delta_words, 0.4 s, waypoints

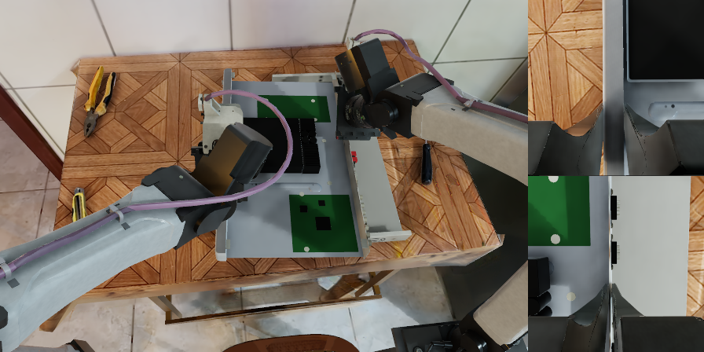R 187 603 441, -3 80 60, 100 1 3, 3. L -49 590 318, -2 67 74, 100 1 2, 17. Camera 704, 4 87 48, 100 -4 0

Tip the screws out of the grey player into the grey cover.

R left 55 up 7 away 15 tipaway 3 cw 1 tipright 1 close 3 L left 56 down 5 away 8 tipaway 1 tipleft 1 close 17
